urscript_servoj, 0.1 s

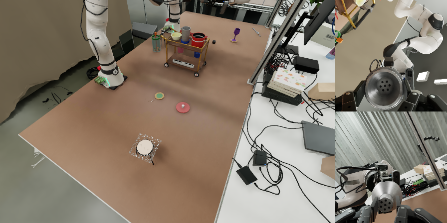R joints 56 21 25 -96 -100 110 142, 366 161 460, 97 22 -13, 13 -87 -48, 33. L joints 6 38 -29 -79 -58 57 -6, 415 177 450, -86 -51 -1, 25 -44 86, 66. Camera 825 -1088 780, -30 52 -80, 87 49 -1
servoj([0.9728, 0.3672, 0.4371, -1.6718, -1.7389, 1.9283, 2.4786]) # right
rq_move(158) # right
servoj([0.1097, 0.6552, -0.5002, -1.3822, -1.0073, 0.9980, -0.1053]) # left
rq_move(62) # left

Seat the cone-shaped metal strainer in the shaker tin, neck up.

servoj([0.9705, 0.3805, 0.4405, -1.6550, -1.7348, 1.9312, 2.4698]) # right
rq_move(255) # right
servoj([0.1101, 0.6585, -0.5016, -1.3797, -1.0066, 0.9987, -0.1035]) # left
rq_move(178) # left
